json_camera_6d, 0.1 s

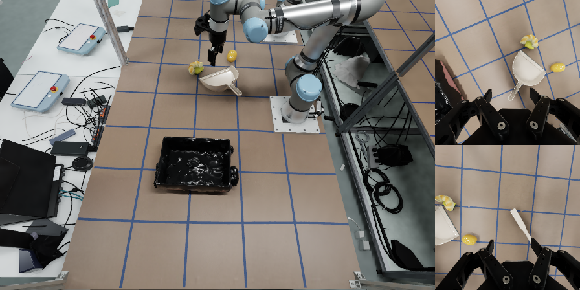R -21 -921 1327, -10 44 89, -8 -90 44, 88. L -5 -405 1046, -4 41 91, 39 -83 39, 88. Camera 1018, 5 -47 -88
{"right": {"position": [-0.021, -0.921, 1.327], "rotation": [-0.992, 0.026, -0.123, -0.078, -0.896, 0.437], "gripper": 0.088}, "left": {"position": [-0.005, -0.405, 1.046], "rotation": [-0.919, -0.372, 0.129, 0.392, -0.831, 0.394], "gripper": 0.088}}

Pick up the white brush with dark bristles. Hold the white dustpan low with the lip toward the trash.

{"right": {"position": [0.018, -0.951, 1.430], "rotation": [-0.934, 0.279, -0.221, -0.349, -0.841, 0.414], "gripper": 0.088}, "left": {"position": [0.058, -0.371, 1.113], "rotation": [-0.719, -0.672, 0.177, 0.687, -0.646, 0.333], "gripper": 0.088}}
